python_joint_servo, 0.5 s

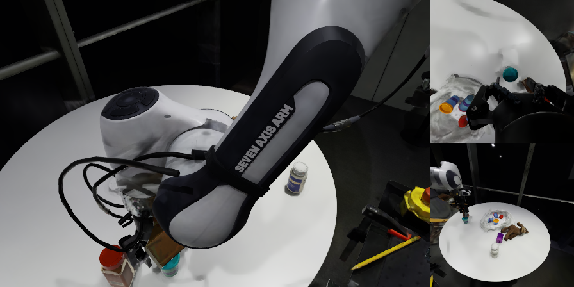R joints 18 30 11 -118 -12 148 43, 509 298 91, 0 0 -100, 8 100 0, 76. Camera 254 444 608, 49 -58 -65, -77 -64 0
arm.servo_j([0.322, 0.521, 0.199, -2.063, -0.212, 2.583, 0.748])
arm.gripper.move(0.076)

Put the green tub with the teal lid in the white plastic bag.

arm.servo_j([0.340, 0.593, 0.173, -2.050, -0.237, 2.644, 0.765])
arm.gripper.move(0.075)
